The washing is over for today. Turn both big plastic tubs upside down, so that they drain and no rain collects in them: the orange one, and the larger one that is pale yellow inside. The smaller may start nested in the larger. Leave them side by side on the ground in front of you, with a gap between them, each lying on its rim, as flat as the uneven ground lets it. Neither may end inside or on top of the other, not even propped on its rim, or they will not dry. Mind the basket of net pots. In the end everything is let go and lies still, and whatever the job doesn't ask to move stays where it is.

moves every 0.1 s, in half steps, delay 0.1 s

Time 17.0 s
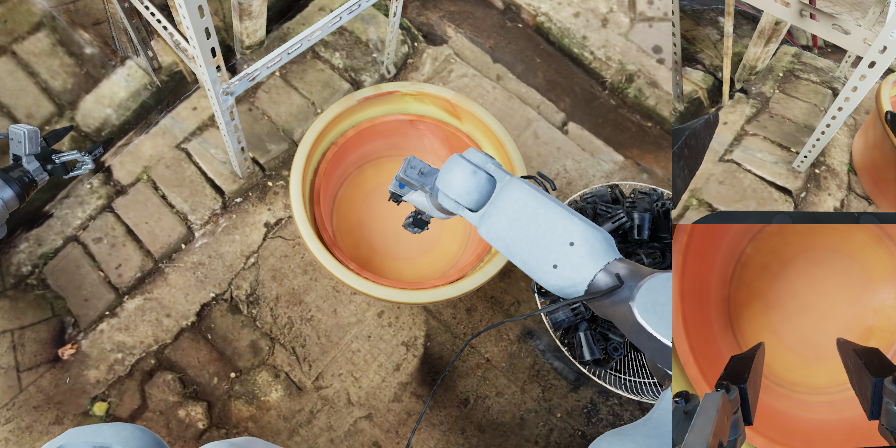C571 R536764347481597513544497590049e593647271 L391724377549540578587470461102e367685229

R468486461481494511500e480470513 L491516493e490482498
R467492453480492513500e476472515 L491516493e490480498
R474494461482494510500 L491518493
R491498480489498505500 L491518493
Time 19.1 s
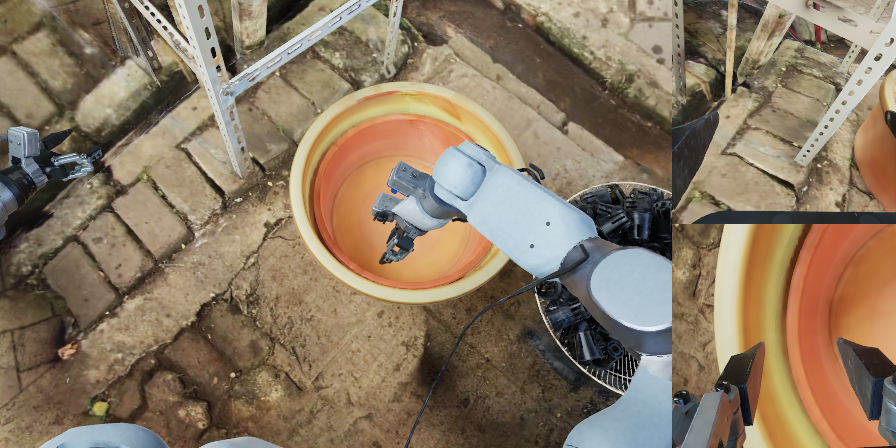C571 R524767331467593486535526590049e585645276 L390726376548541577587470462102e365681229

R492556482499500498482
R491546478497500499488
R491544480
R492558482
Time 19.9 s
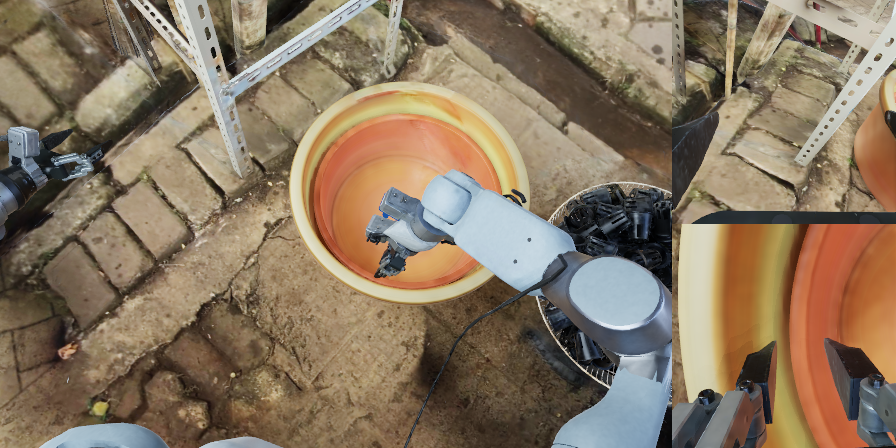C571 R522784325467593486535526590033e583654277 L390726376548541577587470462102e365681229

R490518476
R497520488
R498528494e497532497
R498532494e495534498
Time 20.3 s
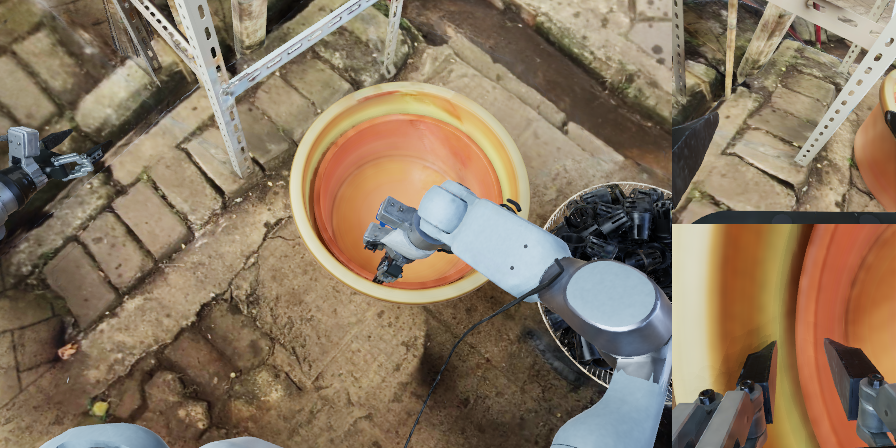C571 R522788324468594486535525590032e583657276 L390726376548541577587470462102e365681229

R494526496
R493516494
R496514495
R498516494
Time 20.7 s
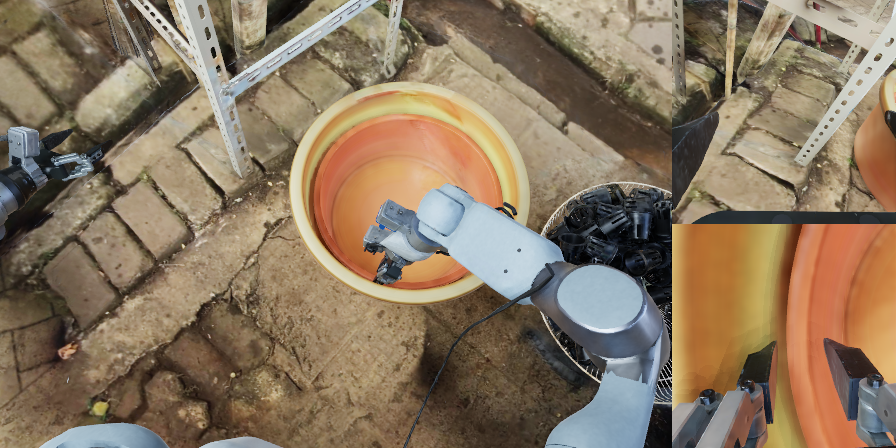C571 R521792324467593486535526590032e582661276 L390726376548541577587470462102e365681229

R498512494
R499512494
R498514494
R497508488497500499468
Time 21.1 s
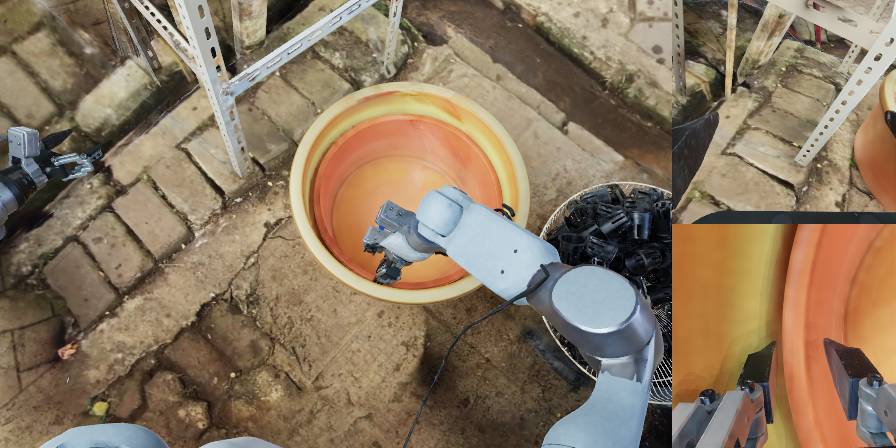C571 R521794324467593486535526590032e582663276 L390726376548541577587470462102e365681229

R496502485497500499468
R494500487498500501477e510508493
R495500489498500501477e510508493
R493500490499500503477
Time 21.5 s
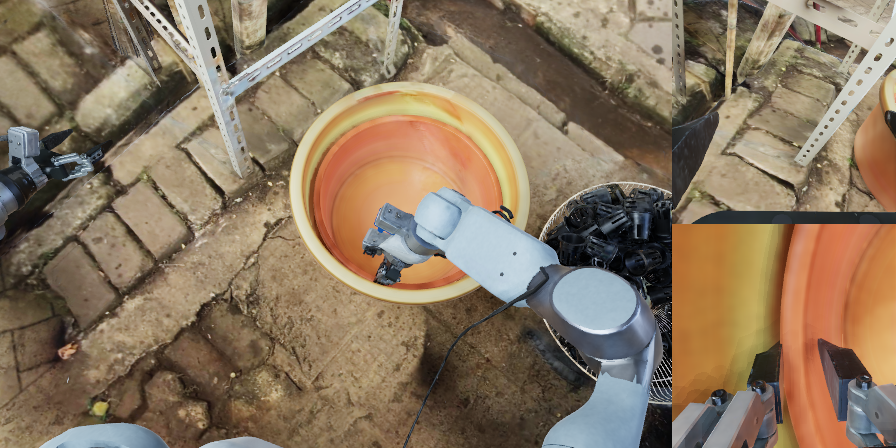C571 R522794324468594486536525590024e582664276 L390726376548541577587470462102e365681229

R494500492
R494500492
R494500492
R494500492
R494500492
R494500492
R494500492
R495500493
R495500493
R495500493
R495502493
R495502493
R495468493496498502490
R493434494
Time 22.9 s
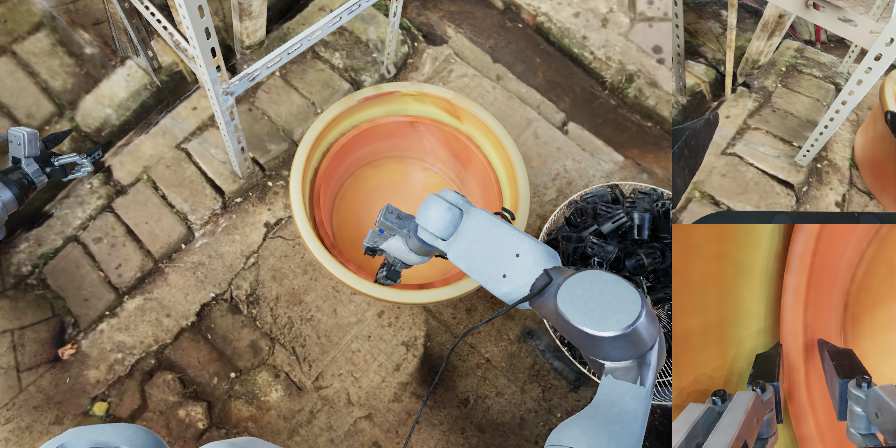C571 R522793323468593486535526590024e584661275 L390726376548541577587470462102e365681229

R494410501
R497406508500500500478
R504400520500500500479
R506396530501500502480
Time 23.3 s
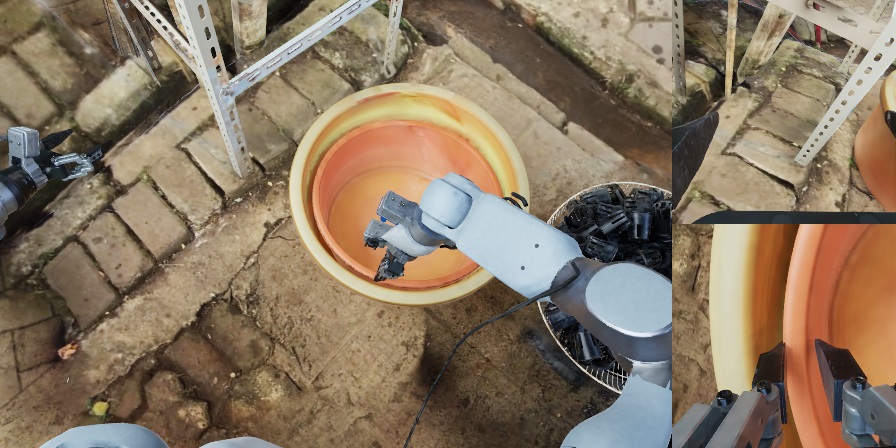C571 R522772323467593483535528589019e587649275 L390726376548541577587470462102e365681229

R509404537503500501482
R511414536502500499483
R504450520502500499483
R498480505504500500483
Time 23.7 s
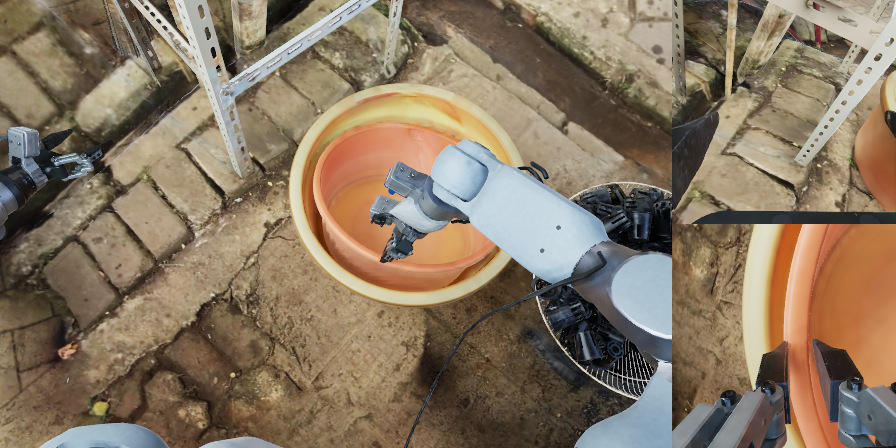C571 R523759327467593483534528590017e588641274 L390726376548541577587470462102e365681229

R495496493
R495494498e493480503
R496494502e487482506
R499496503
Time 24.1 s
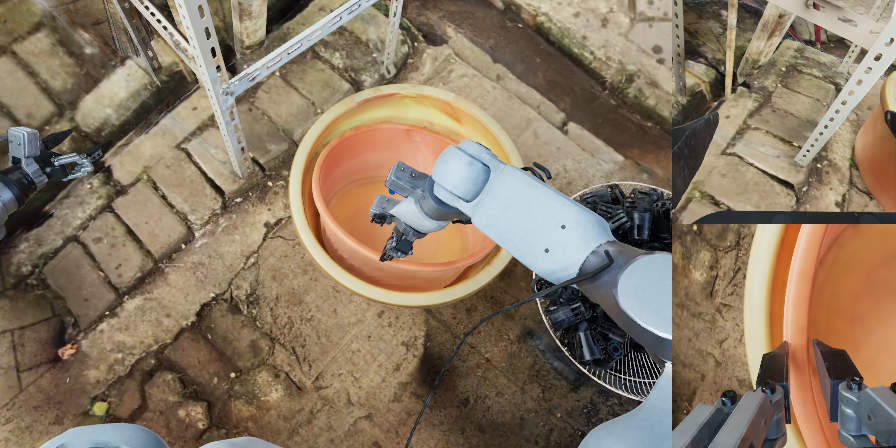C571 R522759327467593484534527590017e589639274 L390726376548541577587470462102e365681229

R499496503
R499496503
R499496503
R499496503
R499496503
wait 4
R500500500500500500524
R500500500500500500524
R501500502500500500519
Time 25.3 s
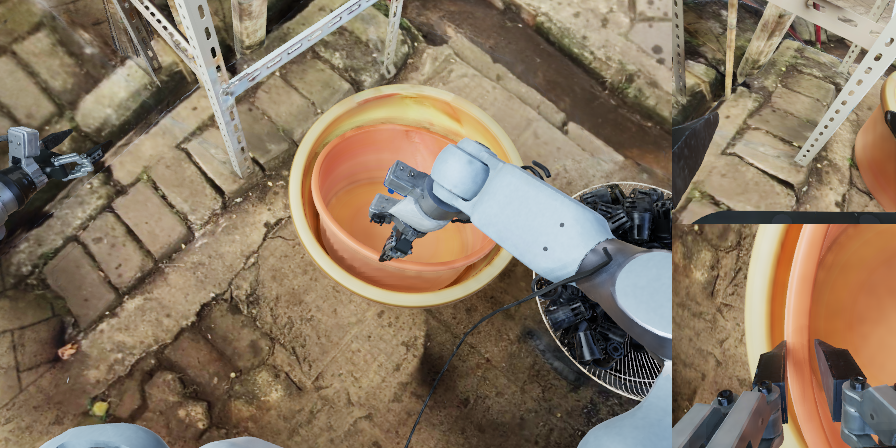C571 R522758326467593484534528590037e588638274 L390726376548541577587470462102e365681229

R503502503499500498506
R503502503
R505504502
R508504503
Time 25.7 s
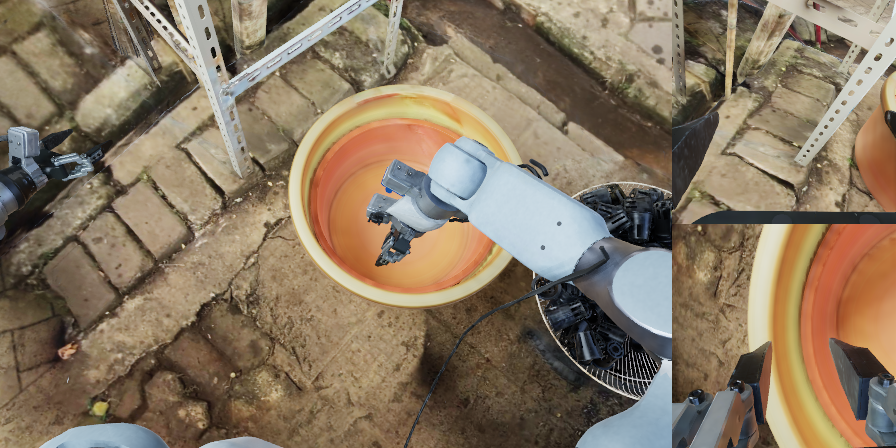C571 R521758326467593484534528590039e587639275 L390726376548541577587470462102e365681229

R500524500
R495540498
R491544495
R499526498
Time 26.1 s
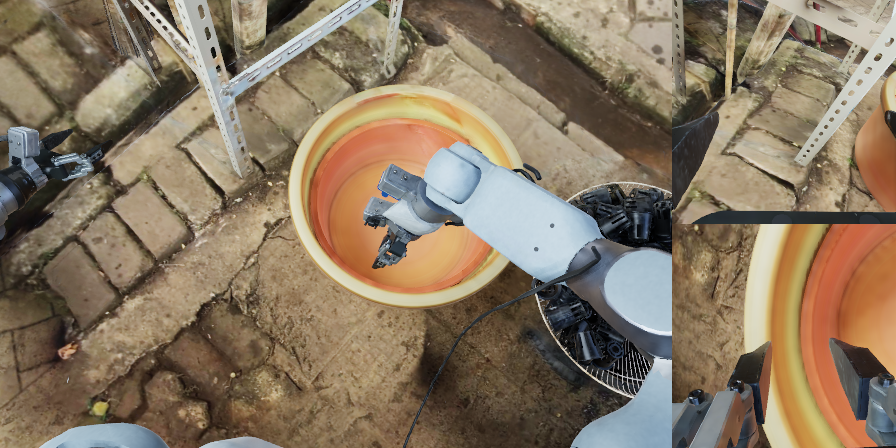C571 R519763326467593483534528590039e586641275 L390726376548541577587470462102e365681229

R503522501
R503524501
R499526498e488502507
R502522499e488498507
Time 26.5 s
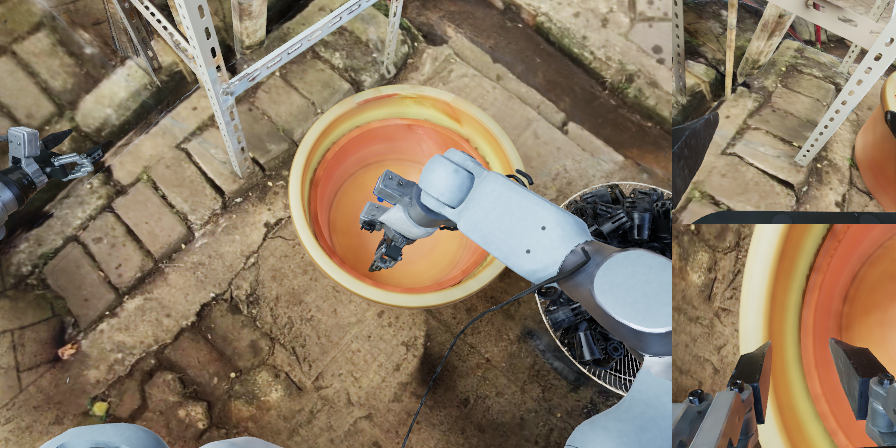C571 R518767325466593483534528590039e585644276 L390726376548541577587470462102e365681229

R505518502
R505518502
R502520499
R502518499
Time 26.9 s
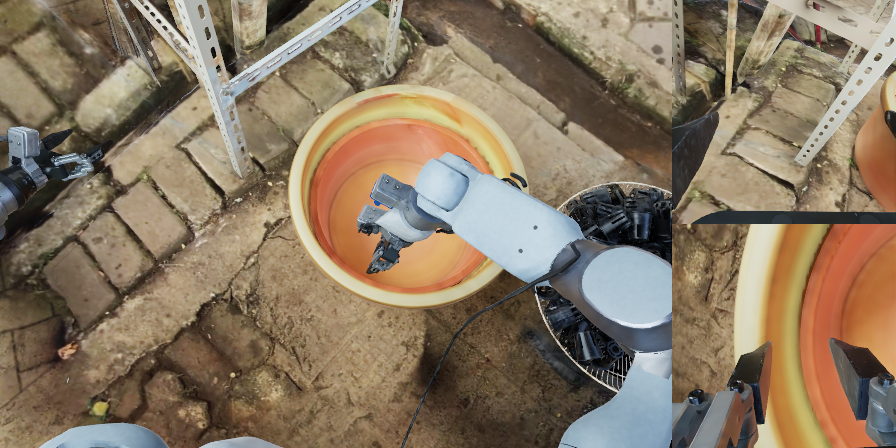C571 R518769325467593484534528590039e583644277 L390726376548541577587470462102e365681229

R505510502502502499460
R507506501502502499460
R506504499500500500473
R503504501500500500492
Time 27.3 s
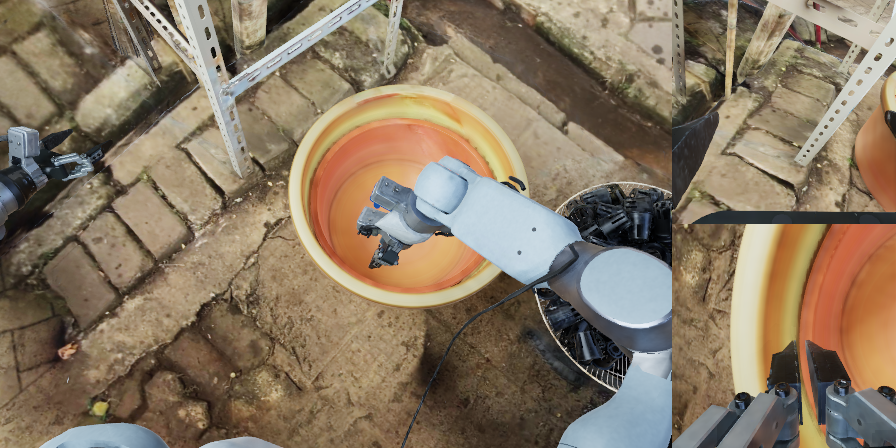C571 R517770325467593484534528590000e583645277 L390726376548541577587470462102e365681229

R505504502
R505506502
R505506502
R505504502
R504504500
R504504500
R505504502
R505504502
R505504502
R505504502
R505504502
R504504500
R504504500
R504502498
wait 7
R510528498502500499532 L523506482502504499460
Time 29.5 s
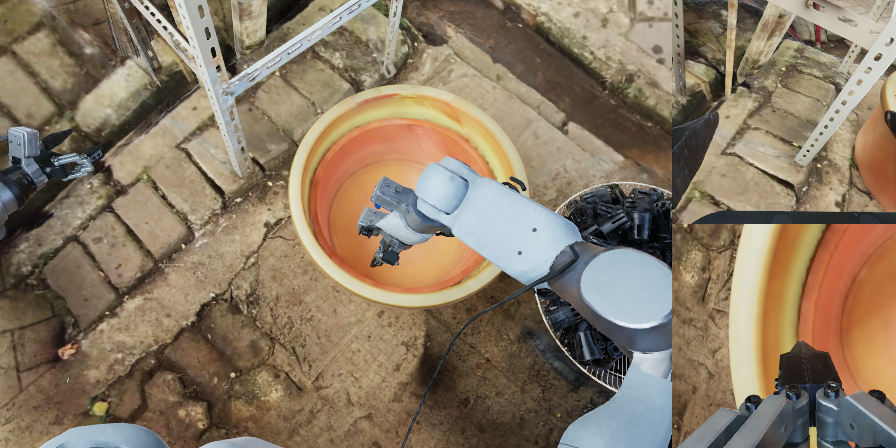C571 R518771325467593484534527590000e583647277 L390726376548541577587470462102e365682227

R520556496502500499532 L547512462502506499460
R526570489499502498524 L557518451499508498460
R515544496499502498507 L539506470502506499460
R502524495 L538506473502508499460
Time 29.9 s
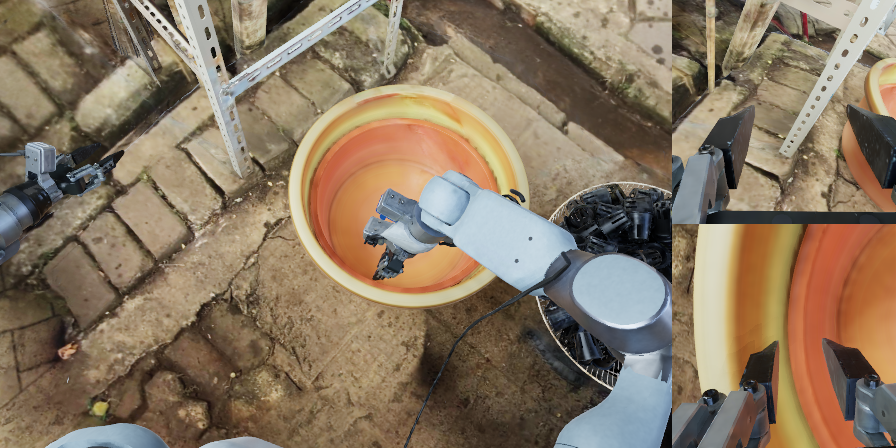C571 R522782323468593485535527590030e583651277 L399729369552540575585469458048e367683222

R492518492 L550512463502508499460
R492524486 L560518457500510500468
R493516488e507516495 L541514469499506498483
R493510490e508512494 L541510474502506499500
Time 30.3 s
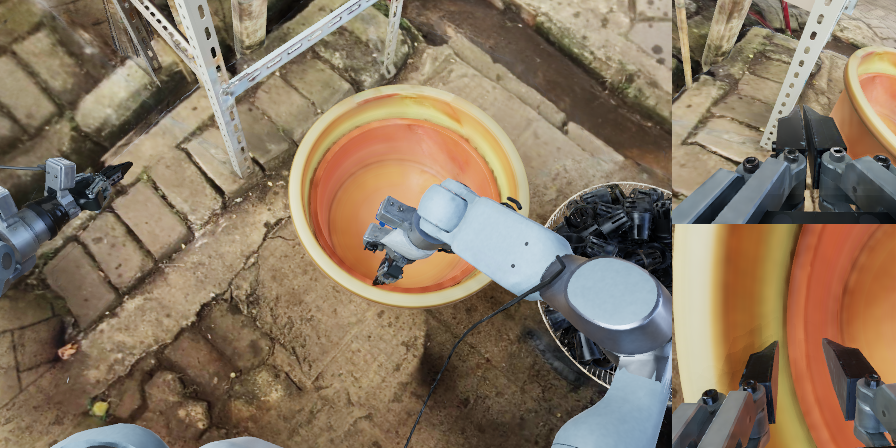C571 R522785322468594485535526590030e584654276 L408731362556540573583469453000e368684218

R490504491 L552516465500508500500
R491506489 L562522458499510498500
R491504489 L541512474500508500500
R492510492 L542516471500508500500
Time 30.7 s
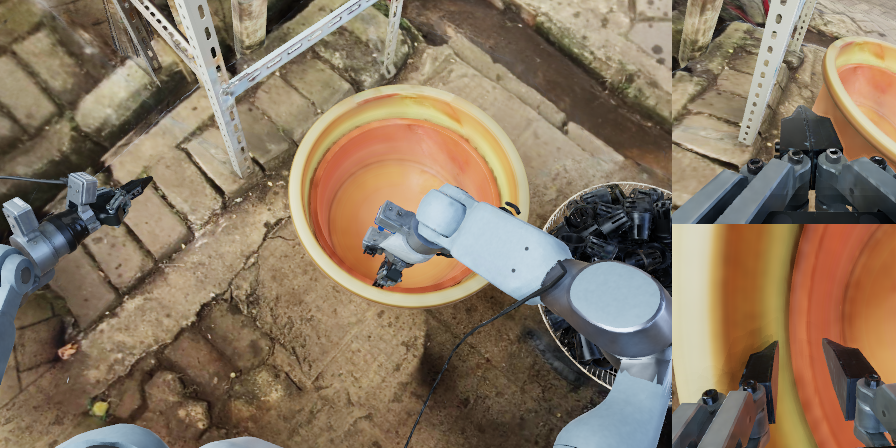C571 R521786322468594486536525590030e584656276 L417734356560539570580469449000e369685215

R493518494 L553516466502508499500
R496522495 L563522460499510498500
R498514494 L542514476499506498500
R498514494 L543514477501506497500
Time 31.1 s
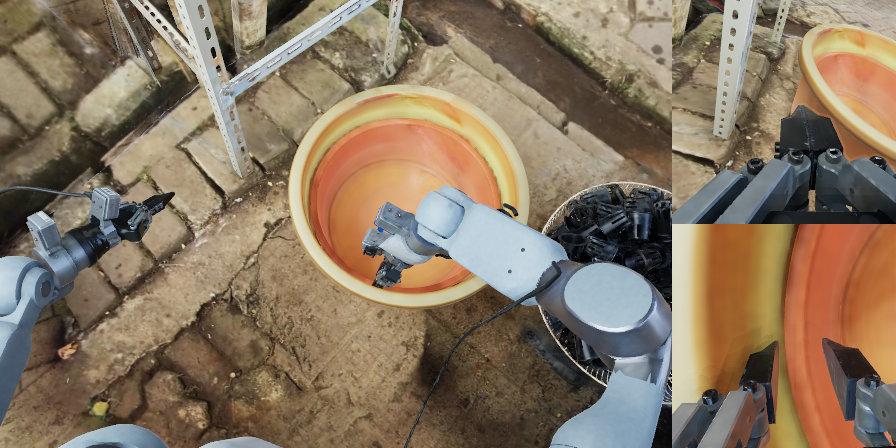C571 R521789322468594486536526590030e583658276 L427737350564539566577468444000e370685213

R496516495 L555520470502508499500
R496518495 L566522465499510498500
R496512495 L543510479501508497500
R496510495 L543510479502508499500
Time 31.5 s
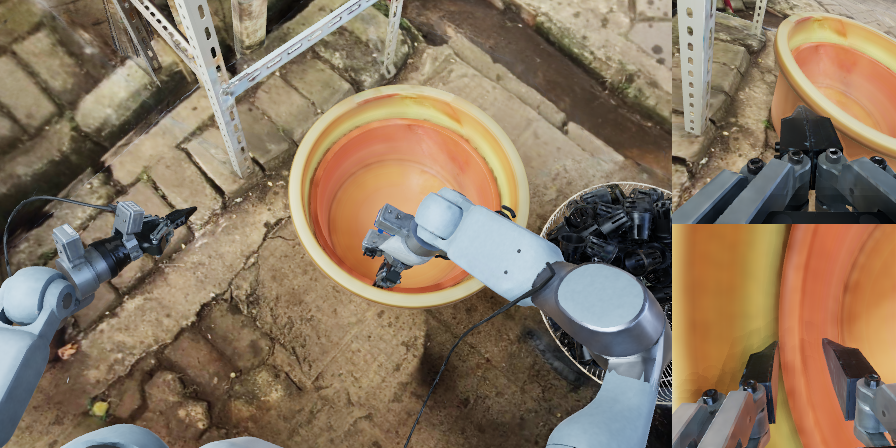C571 R521792322468594486535526590030e582660276 L438741344569538562573468439000e371687212

R496510495 L554518474502508499500
R496512495 L567522469501510497500
R496508495e505514496 L544512481499506498500
R496508495e504514494 L544512486502506499500
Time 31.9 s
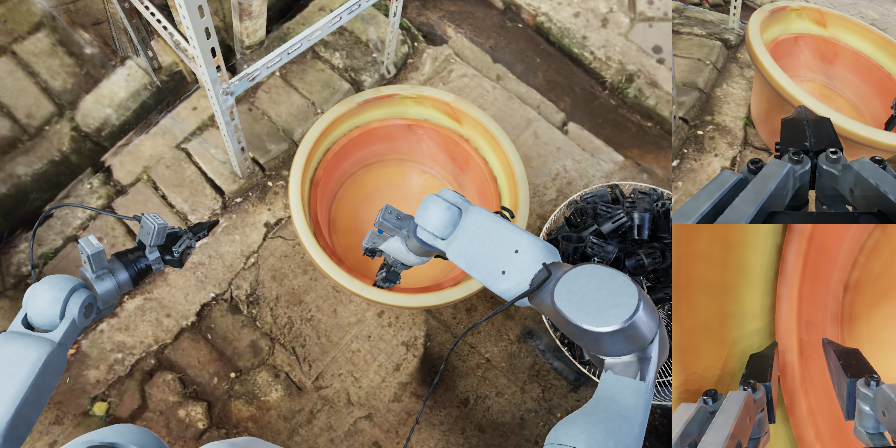C571 R521793322468594486535526590030e582661276 L448745339572537559569468435000e372688213

R496510495 L557518480502510499500
R498512494 L569522473501512497500
R498510494 L544512486501506497500
R496506491500500500469 L545514487499506498500
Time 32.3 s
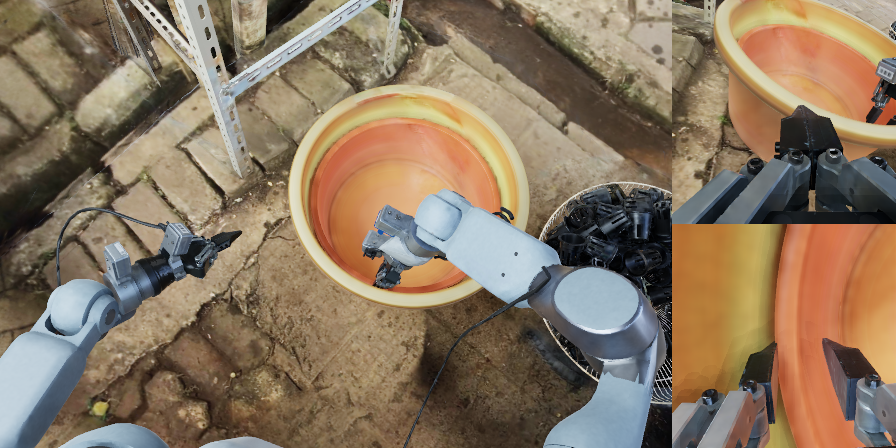C571 R521794322468594486535526590030e582663276 L457749335576536554565468431000e372691214

R495504489500500500469 L558520484502510499500
R496502491500500500477 L566522481502510499500
R496502491498500501477 L543516488
R496502491498500501477 L535512491501506497500
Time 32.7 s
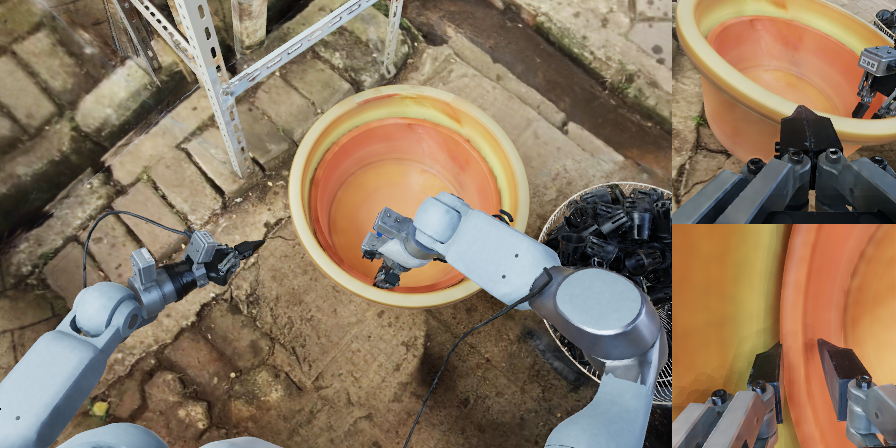C571 R521794322468594486535525590024e583663275 L468753332578536550561468428000e374694217

R496502491 L536510493501506497500
R496502491 L533512495500504500500
R496502491 L526510495500504500500
R496502491 L523506497
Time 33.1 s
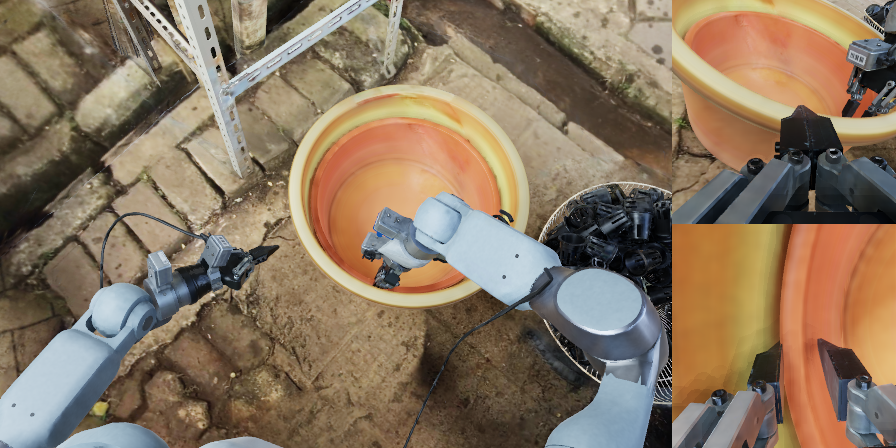C571 R521794322468594487535525590024e583663275 L475755331581535547558468425000e376697219

R496502491 L518506497502502499500
R496502491 L516506497
R497502493 L514506498500502500500
R497502493 L514504498500504500500
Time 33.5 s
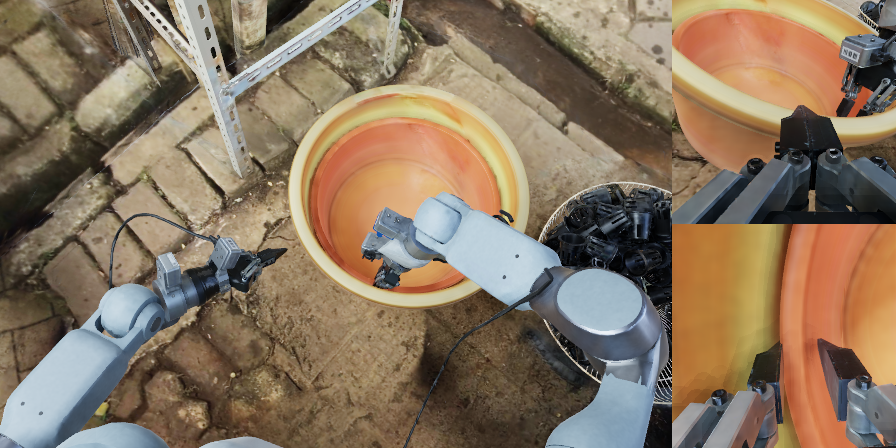C571 R521794322468594487535525590024e583663275 L477757330581535546557468424000e376698220

R497502493 L514506498
R497502493 L508504499
R497502493
R497502493
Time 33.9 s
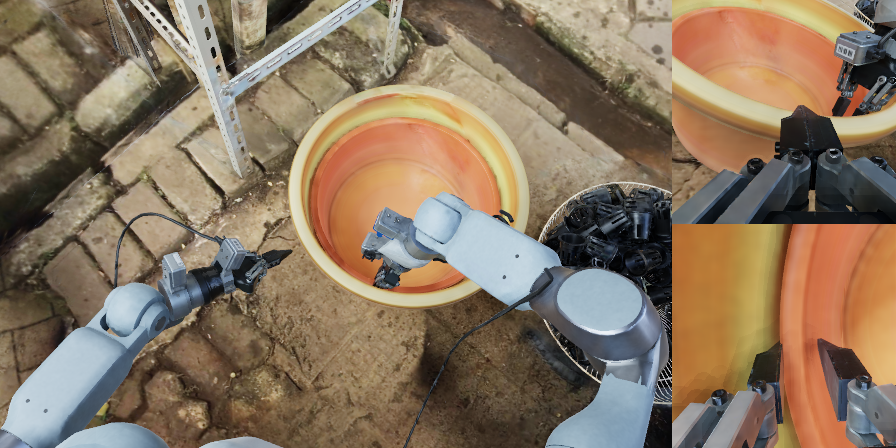C571 R521794322468594487535525590024e583662275 L479757329582535545556468423000e377699220

R497502493
R497502493
R497502493
R497502493
R497502493
R497502493
R497502493
R497502493
R497502493
R497502493
R497502493
R497472493494500502490
R494442492491498504490 L501500502
R492422497491498504490
R491450504
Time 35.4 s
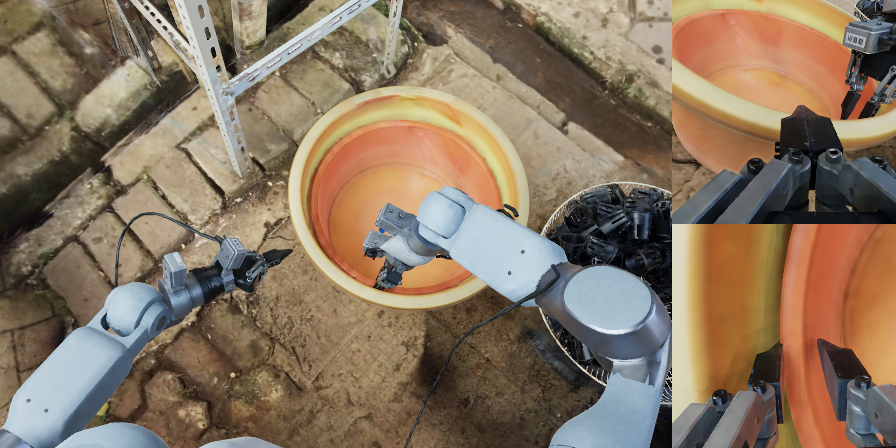C571 R521786319467592481535531589023e584658276 L479757330582535545556468423000e377699221

R495450513497500503490
R501434517495500504490
R501434523
R503436527497500503490 L512508508
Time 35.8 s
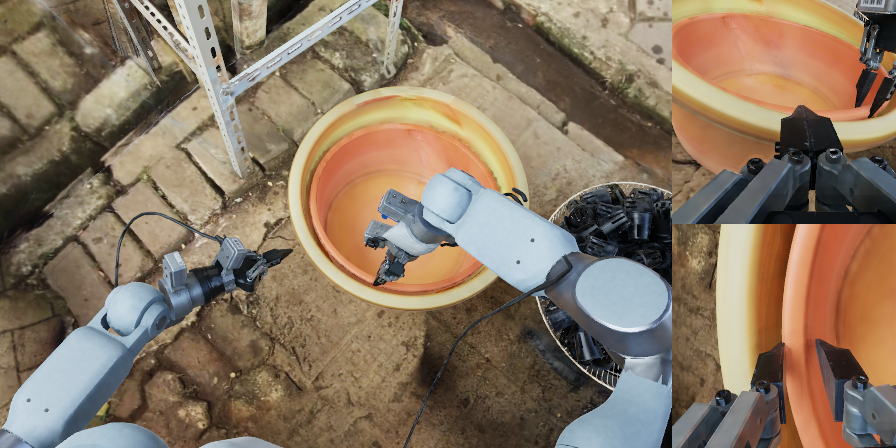C571 R521776321466591478534534588020e584652276 L479757330582535545556468423000e378700221

R502430525493500505490 L527514517
R504442531 L526510515
R509444535499502503490 L537514521
R508438538494500502490 L551522528
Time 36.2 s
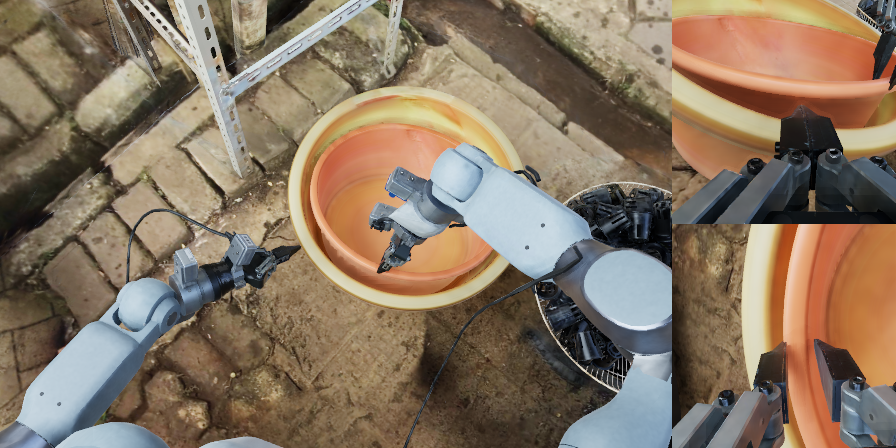C571 R522765323463589473533540586019e584646277 L485760333582535545556469423000e381704224

R509446542 L548516525
R506472530 L541510524
R504490515 L539508525
R502494510 L537506521
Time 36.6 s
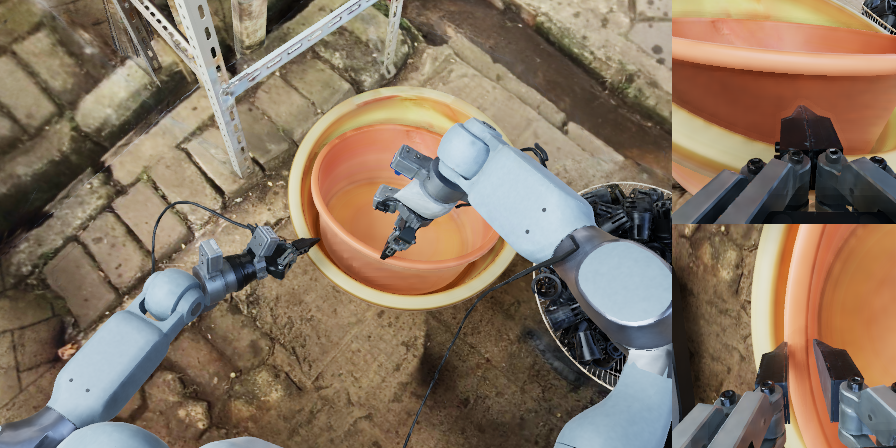C571 R523758327463588471533542585018e582644278 L495763338582535545556468423000e387711229

R502494510 L529506516
R502494510 L523504512
R502494510 L511502506
R502494510 L509500507
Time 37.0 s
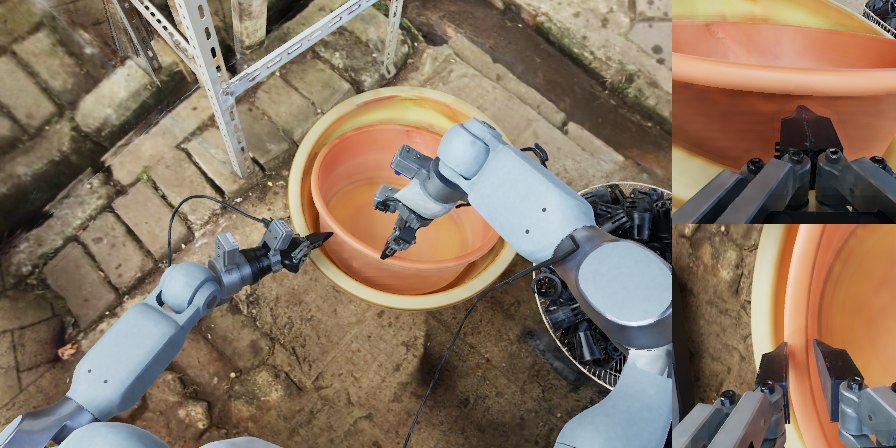C571 R523758327463588471533541585018e581644278 L499764341582535545556468423000e390714233

R501496508 L510500509
R501498506 L514498507
R501498506 L512500508
R500500504 L512500508
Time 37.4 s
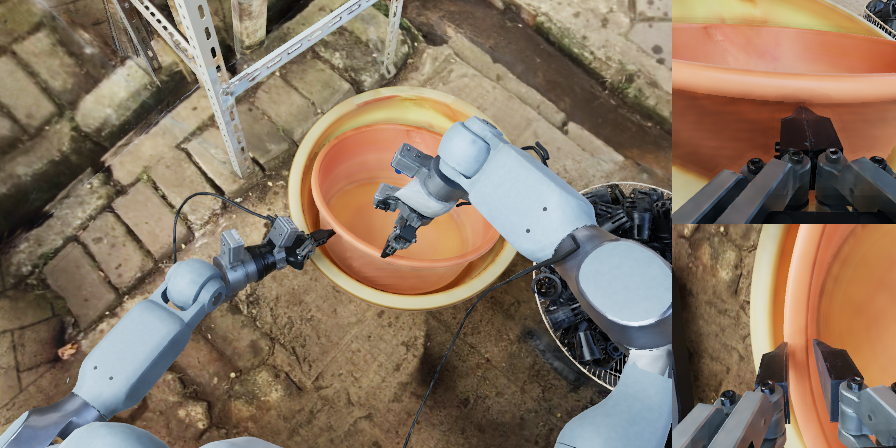C571 R523758328463588472533541585018e581643278 L502764342582535545556468423000e392715234

L511500506
L508500503
L504498500
R497498497
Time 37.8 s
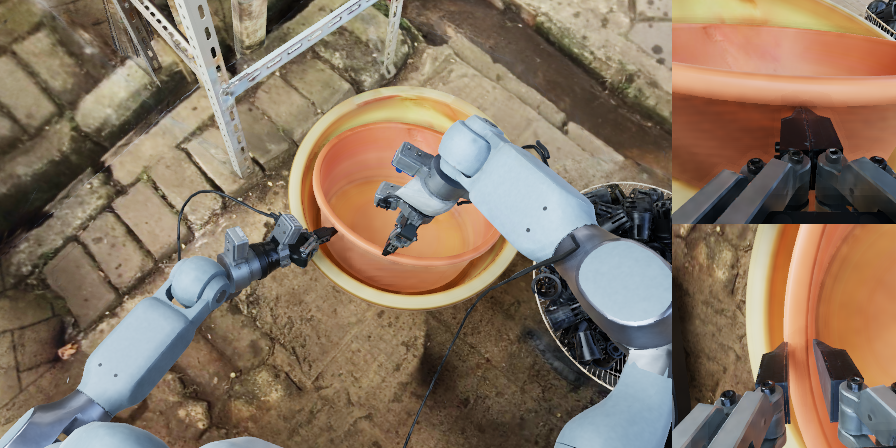C571 R524758329463589473533540585018e581643278 L503764343582535545556468423000e393716235

R497498497
R497498497
R497498497
R497500497
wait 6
R497498499499500503523
R497498499499500503523
R500500500500500500519
R508504503501500497506
R508504503
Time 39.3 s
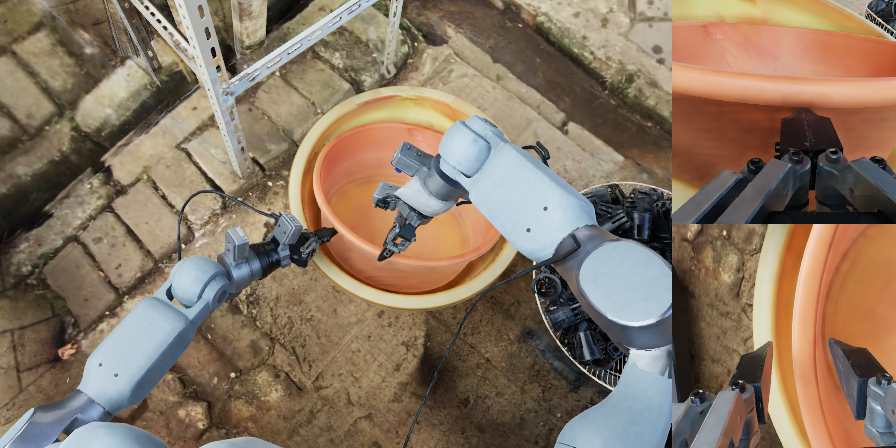C571 R522757328462588472532542585039e582644278 L503764343582535545556468424000e393716235

R508504503
R508504503
R501522502507502495500
R496536500513502494500
R493536490511500495500
R499522492505500496500
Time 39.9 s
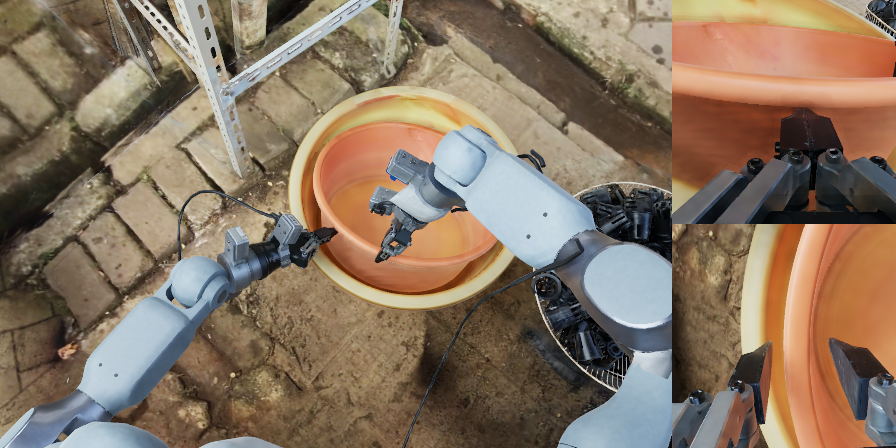C571 R521762328464590478534535587039e583644277 L503764343582535545556468424000e393716235

R498516496506500498500
R502520504507500497500
R501520497505500496500
R502518499505500496500
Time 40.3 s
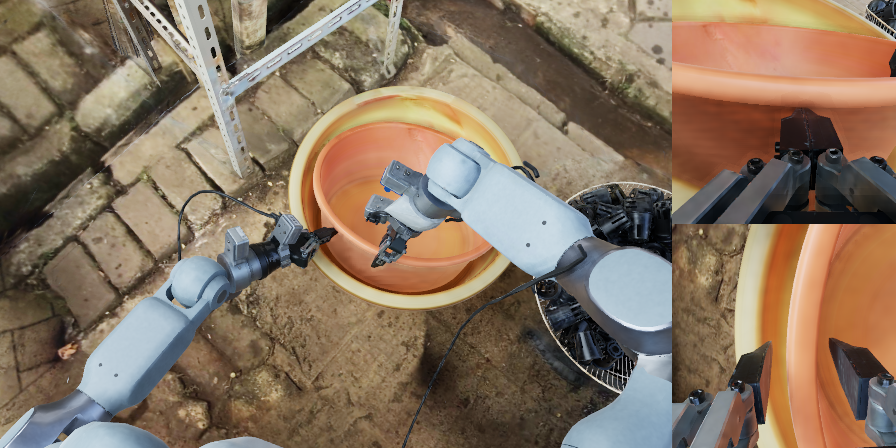C571 R520765327465592481534532589039e585645276 L503764343582535545556468424000e393716235

R502516499506500498500
R504518498506502498500
R502518499506502498500e496492502
R504512498503500497461e493488503
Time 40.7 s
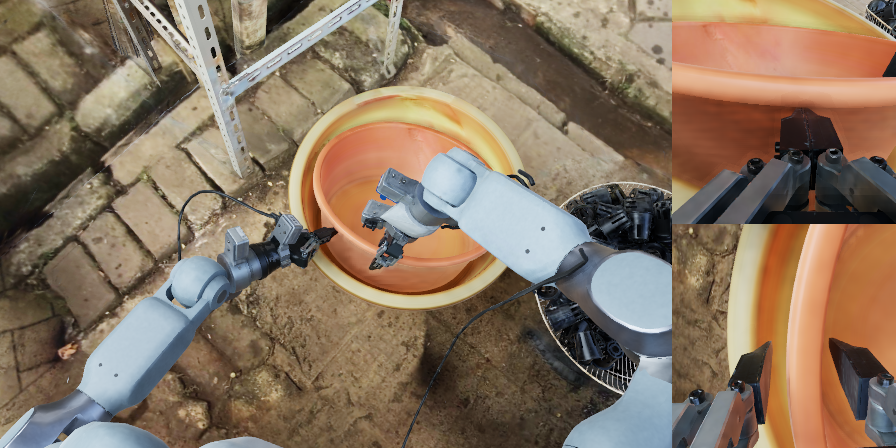C571 R518768327464592484535529589039e585646276 L503764343582535545556468424000e393716235

R512508502502498495461
R512504503501500497473
R506502498499500498482
R505502496499500498482
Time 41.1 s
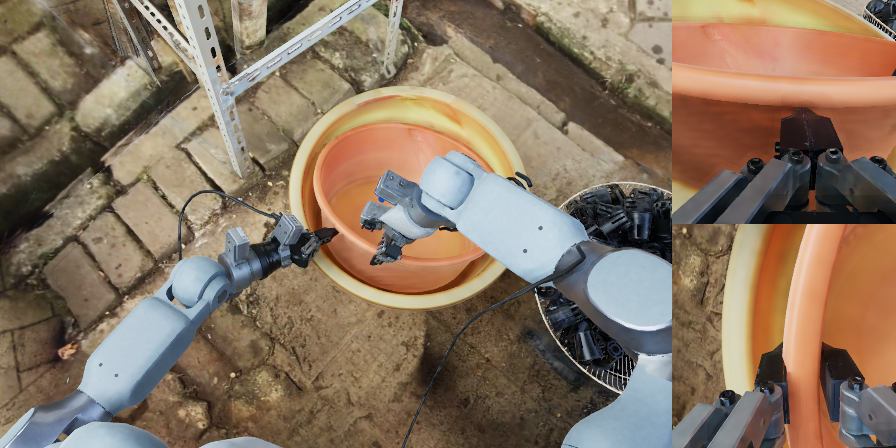C571 R519768327466593486535527590018e585644276 L503764343582535545556468423000e393716235

R505504496499500498482
R505504496
R505504496
R506504498
R506502498
R505502496
R505502496
R505502496
R505504496
R505504496
R506502498
R506502498
R505502496
R505502496
R512474503499498498490 L476498489
R520448511498496496490 L452494475
R525434524500496496490 L436498469
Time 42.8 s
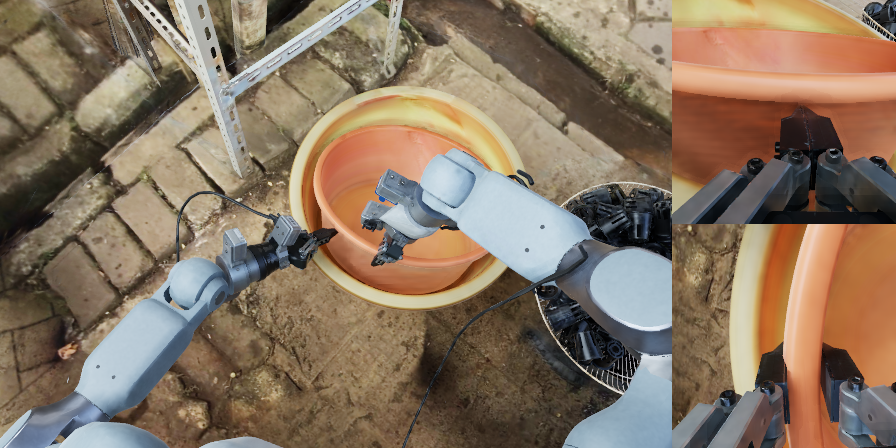C571 R520763326466593482533529590018e585641276 L499763341582535545556468423000e390714233

R526432539507498495490 L437488475498500501540
R522432545507498495490 L434480483498498501540
R519430544507498497490 L432474488500496500540
R517450539507500497490 L451484488500498500540
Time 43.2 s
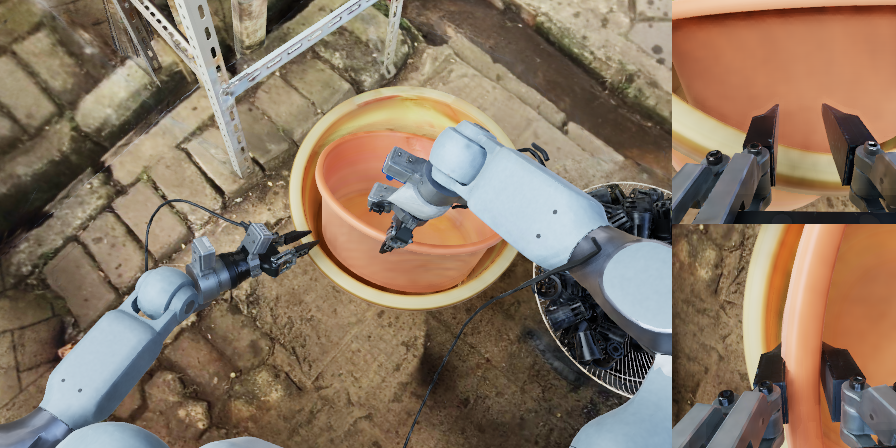C571 R523750331469593483532528591020e584633276 L486759337582535546557467425040e383707227

R518450538507500497490 L451484497501496502540
R521440539507500497490 L440478506500494500540
R522428547510500498490 L430476510499494503533
R516448537508500499490 L450484506499496503519
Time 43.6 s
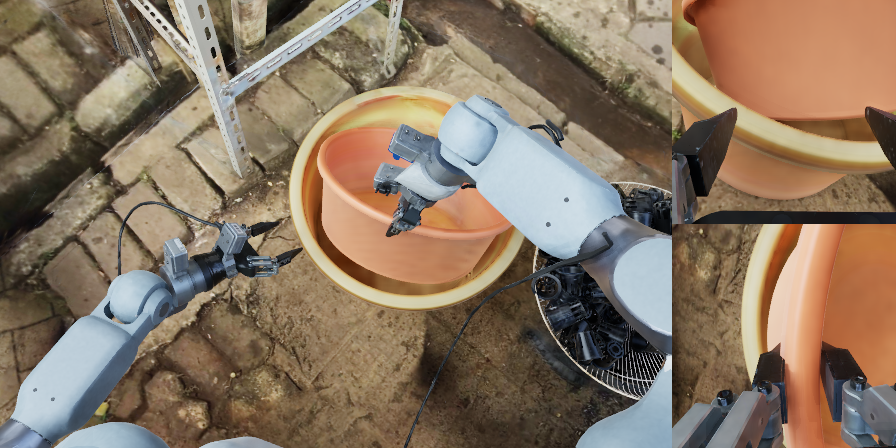C571 R525739336470594485532525591020e583627275 L475755338580535549560467427093e378701223

R517446534507500497490 L451484508501496502508
R519436535507500497490 L442482512498494501500
R523426543510500498490 L430478519499492503500
R519448535508500499490 L450488511499494503500
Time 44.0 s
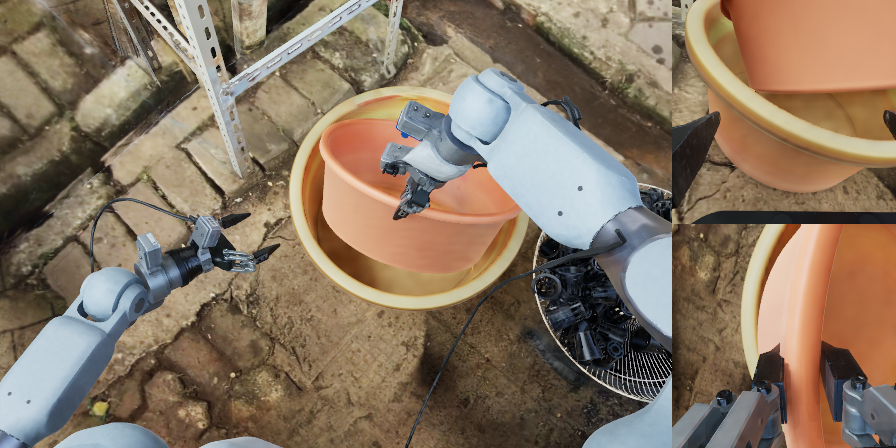C571 R528728340470595487531523592020e583621273 L464751341577535553563467429101e375696221

R520446531506502498490 L451488512499494503500
R521434528506504498490 L442484516498492501500
R523422534507504497490 L431480523499490503500
R518442527507502497490 L452490514499494503500
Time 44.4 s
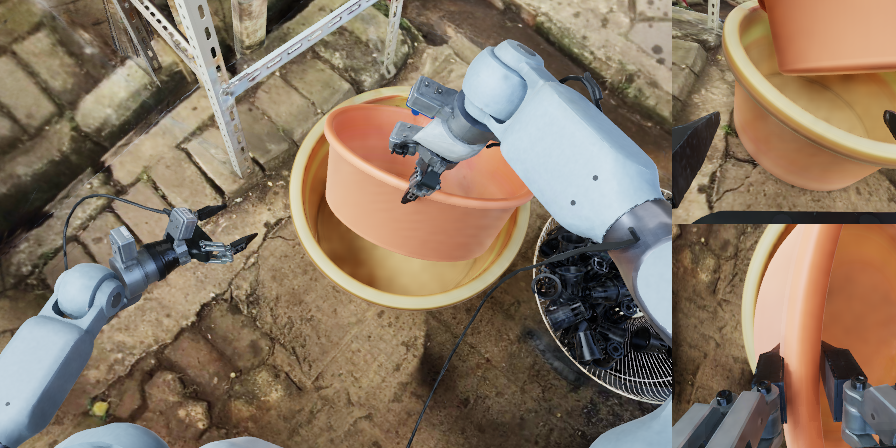C571 R530717343470595488532522592020e582615271 L454747344574536557567467434101e373693219

R519444520506506498490 L451486517501494502500
R520434511502508499490 L440484522498492501500
R521420513504508500490e495450478 L431482527498492501500
R518442516504506500490e488458483 L453488518499494503500
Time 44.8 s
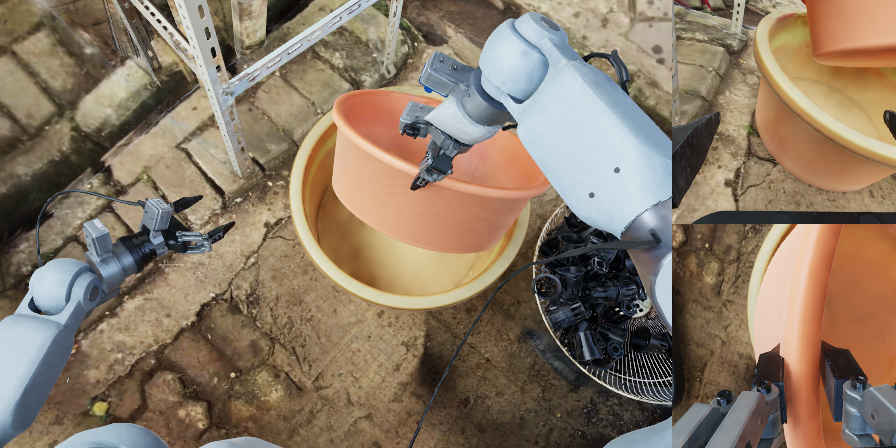C571 R533703344469595490536522591020e582608268 L442743349571537561571468437101e371690218

R520448500501510497490 L451488519499492503500
R519442483496516500490 L444484522498492501500
R518428477494518502490 L432480529499490503500
R515450489498512501490 L451488519499494503500
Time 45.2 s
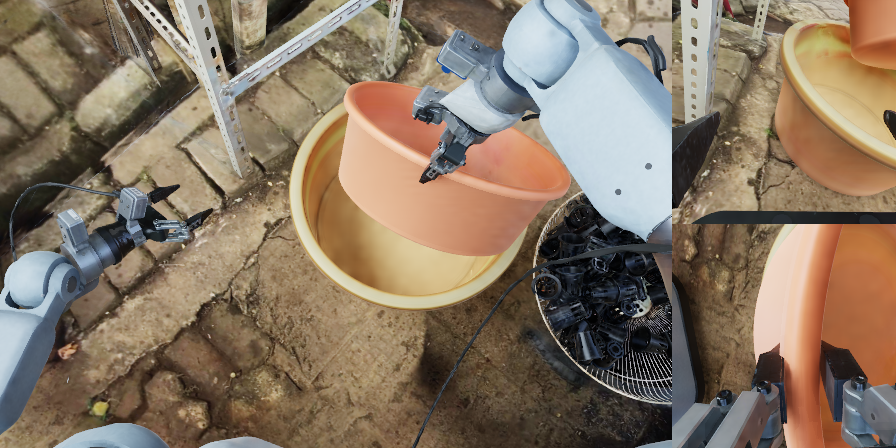C571 R535692339467594489545526585020e582600263 L432740354567537565575468442101e370689218

R511460480497512503490e493456473 L454488520499494503500
R509458466493518505490e486442462 L441484525498492501500
R518454460492520501490 L431478532498490501500
R517470478496514500490 L452488521499492503500
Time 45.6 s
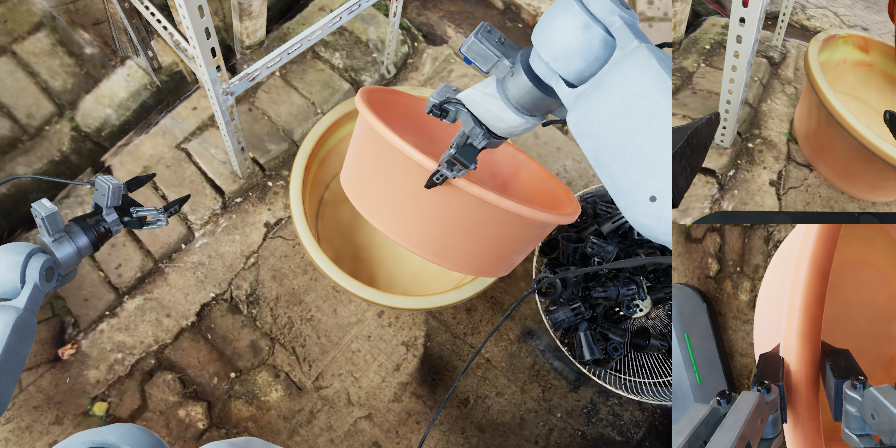C571 R536685331462591487553534578020e581591256 L421737359562538568578468446101e369687219

R511476476494512502490e479460472 L457488521499492503500
R507474465492518506490e474452465 L446486526498492501500
R510470457492520506490 L432478534499490503500
R512480473496512502490 L454484524501492502500
